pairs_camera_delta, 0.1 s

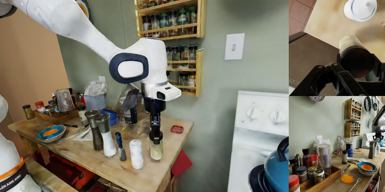R 44 152 558, 5 95 32, 7 -32 94, 51. Camera 467, -9 -94 -32

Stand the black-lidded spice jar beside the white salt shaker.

position x=-16 y=+38 z=-18 rotation rx=+0.0 ry=-0.9 rz=-1.9 grip=-40
